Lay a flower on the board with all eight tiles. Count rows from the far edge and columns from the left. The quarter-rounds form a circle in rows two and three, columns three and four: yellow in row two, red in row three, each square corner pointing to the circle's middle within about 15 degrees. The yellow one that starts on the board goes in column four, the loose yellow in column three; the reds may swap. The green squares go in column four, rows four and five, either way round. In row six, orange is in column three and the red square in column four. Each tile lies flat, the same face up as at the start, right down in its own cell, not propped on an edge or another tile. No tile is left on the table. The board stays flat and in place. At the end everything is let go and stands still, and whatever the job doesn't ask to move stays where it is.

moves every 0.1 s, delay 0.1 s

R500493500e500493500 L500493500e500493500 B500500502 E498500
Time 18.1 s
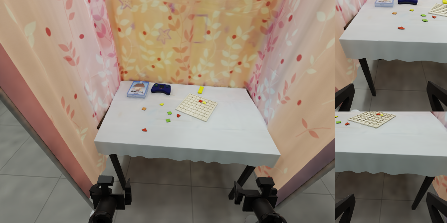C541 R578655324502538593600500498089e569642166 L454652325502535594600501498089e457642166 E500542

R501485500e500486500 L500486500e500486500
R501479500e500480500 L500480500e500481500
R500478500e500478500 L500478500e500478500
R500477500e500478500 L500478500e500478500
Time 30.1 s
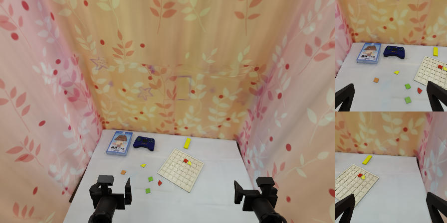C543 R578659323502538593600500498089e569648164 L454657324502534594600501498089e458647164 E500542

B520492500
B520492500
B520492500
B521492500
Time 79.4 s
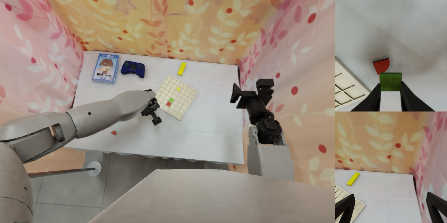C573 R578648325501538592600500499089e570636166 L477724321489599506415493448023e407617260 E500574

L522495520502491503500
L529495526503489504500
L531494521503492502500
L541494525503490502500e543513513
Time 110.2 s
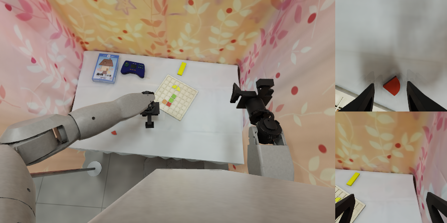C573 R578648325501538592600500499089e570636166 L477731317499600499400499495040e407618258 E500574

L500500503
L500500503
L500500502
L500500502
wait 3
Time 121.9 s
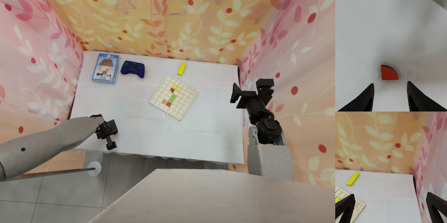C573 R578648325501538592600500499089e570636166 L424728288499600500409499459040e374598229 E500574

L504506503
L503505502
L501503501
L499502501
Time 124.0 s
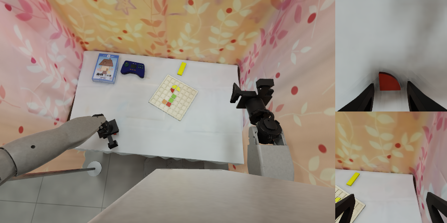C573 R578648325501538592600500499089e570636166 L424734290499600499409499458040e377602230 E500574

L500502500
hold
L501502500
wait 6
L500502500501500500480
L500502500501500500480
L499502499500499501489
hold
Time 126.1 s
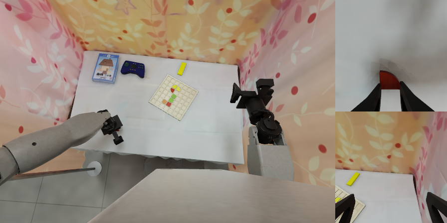C573 R578648325501538592600500499089e570636166 L430728296493600502415495448023e380604232 E500574

L570488543504492500500
L568490543504493500500
L564492541503493500500
L540495527502496500500e530521514
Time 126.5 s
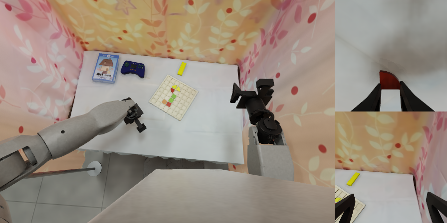C573 R578648325501538592600500499089e570636166 L456724311491599506421496439023e393615241 E500574

L539494527503496500500e532520514
L522498516501496502500
L533500520501495502500
L528498517501497500500
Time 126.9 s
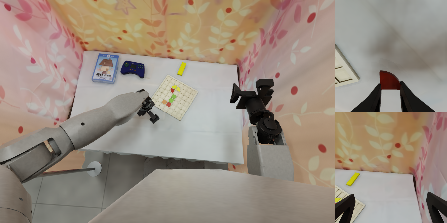C573 R578648325501538592600500499089e570636166 L469723320489599507425496434023e405622247 E500574

L539496527502496500500
L527497520502496501500
L534498526502495502500
L530497520502497500500
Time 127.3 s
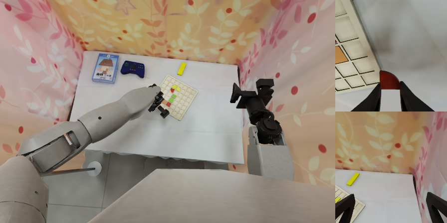C573 R578648325501538592600500499089e570636166 L480723327486599508429496429023e416626253 E500574

L536498525502495501500
L528498520501496501500
L533500525502494502500
L527499519502495501500
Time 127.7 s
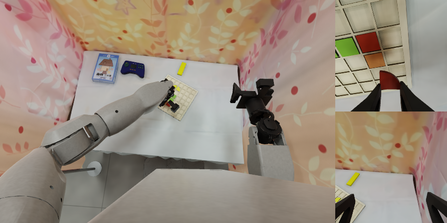C573 R578648325501538592600500499089e570636166 L492724335484598509434496425023e429629259 E500574

L532500523502495502500
L525500518501496501500
L528503523501493502500
L531504524502491503500
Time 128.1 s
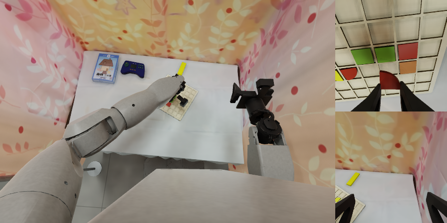C573 R578648325501538592600500499089e570636166 L503725342480598510441496420023e445629265 E500574

L524503519502494502500
L521502515501497500500
L511506514501497501500
L502509512500497501500
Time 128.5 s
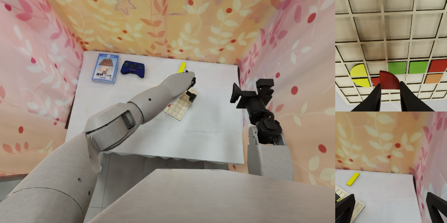C573 R578648325501538592600500499089e570636166 L511727348477597510446496416023e457629269 E500574

L502506509
L501503506
L500501505
L500500503
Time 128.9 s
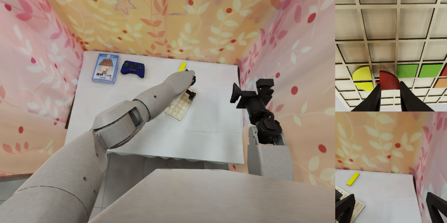C573 R578648325501538592600500499089e570636166 L510730351476596510448495415023e462628271 E500574

L501499503
L500499502
L500499502
hold
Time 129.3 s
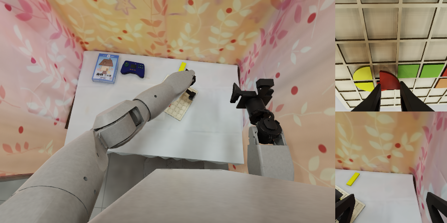C573 R578648325501538592600500499089e570636166 L511730351476597509448495415023e462628271 E500574

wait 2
L500503502501499500500
L499506502501498500500
L498507502501497501500
L500506500
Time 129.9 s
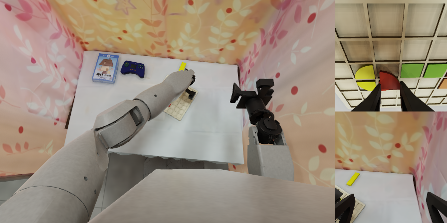C573 R578648325501538592600500499089e570636166 L510731352476597510449496414023e463628271 E500574

L503504500
L504502500
L504501500
L504501501
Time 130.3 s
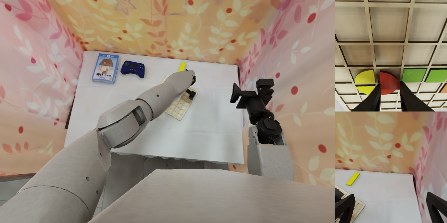C573 R578648325501538592600500499089e570636166 L511732352476596510450496414023e465627271 E500574

L503501501
L502501500
hold
hold
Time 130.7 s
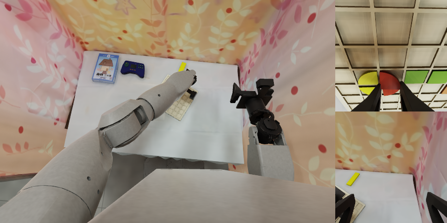C573 R578648325501538592600500499089e570636166 L512732352476596510450496414023e466627271 E500574

hold
L500501499500501499500
L500500498501501499500
L498501497
L496502497
L497504497
L498504499
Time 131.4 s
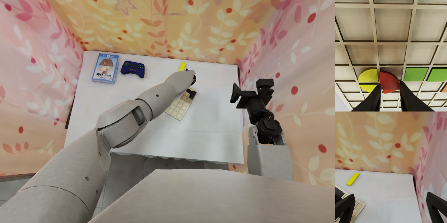C573 R578648325501538592600500499089e570636166 L511731352476597511449498414023e465628271 E500574

L500503501
hold
hold
L501501499
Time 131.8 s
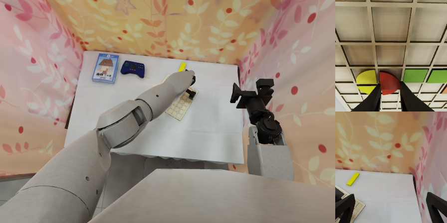C573 R578648325501538592600500499089e570636166 L511732352476597511450498414023e465628271 E500574

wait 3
L501502498
L501502498
L502502498
L503501497
L504501497
L502502498
L501502498
L501501498
L500502498
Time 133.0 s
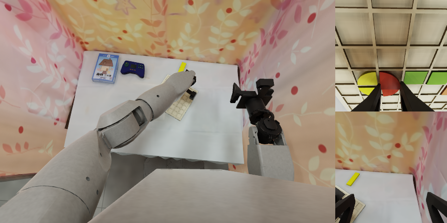C573 R578648325501538592600500499089e570636166 L512732352477597511449498414023e465628271 E500574

L499502499
L500502499
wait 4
L501501499500500500506
L500501499500500500506
L500501500500500500505
hold
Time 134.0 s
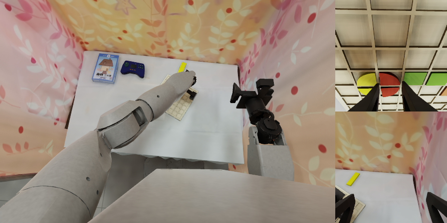C573 R578648325501538592600500499089e570636166 L512732352476597511449498414028e465628271 E500574

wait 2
L500499500
L499499500
L499490499
L499481497
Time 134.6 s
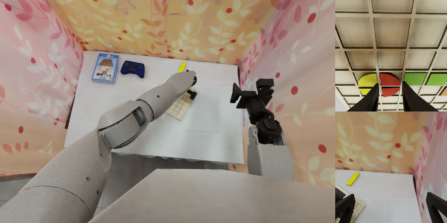C573 R578648325501538592600500499089e570636166 L513731351477597511450498414028e464628271 E500574

L499469491
L500462485502500500500
L503468479502501499540
L506478476501501499540
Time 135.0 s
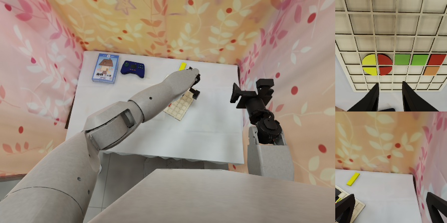C573 R578648325501538592600500499089e570636166 L514718347477597512450499414035e455628269 E500574

L508489479500501499540
L509496484500501499528
L507498491501500500516
L506497495500500500506
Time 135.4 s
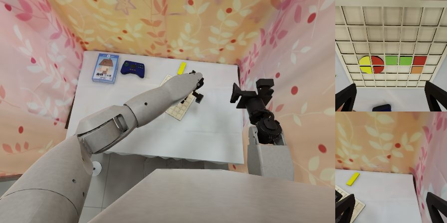C573 R578648325501538592600500499089e570636166 L517713341478597513449500414086e450630267 E500574

L504497498
L502498499
L502499499
hold
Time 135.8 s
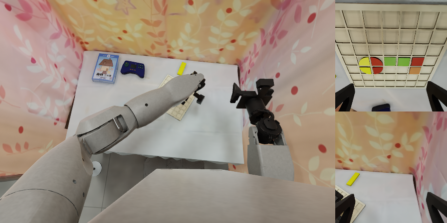C573 R578648325501538592600500499089e570636166 L518712340478597513449500414088e450630267 E500574

hold
hold
hold
hold
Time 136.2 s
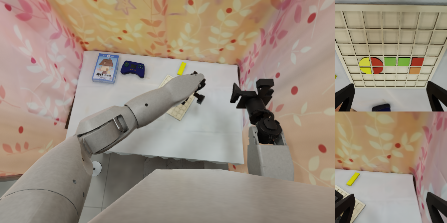C573 R578648325501538592600500499089e570636166 L518712339478597513449500414088e450630267 E500574

hold
hold
hold
hold
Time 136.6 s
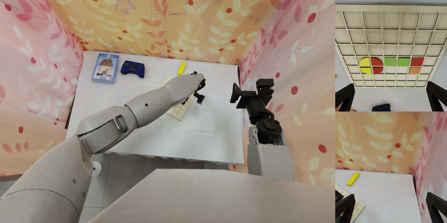C573 R578648325501538592600500499089e570636166 L518712339478597513449500414088e450630267 E500574

hold
hold
hold
hold
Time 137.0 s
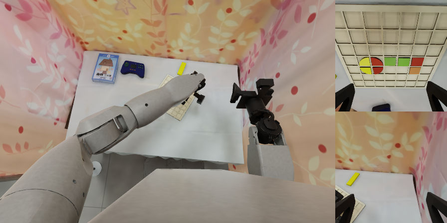C573 R578648325501538592600500499089e570636166 L518712339478597513449500414088e450630267 E500574

done
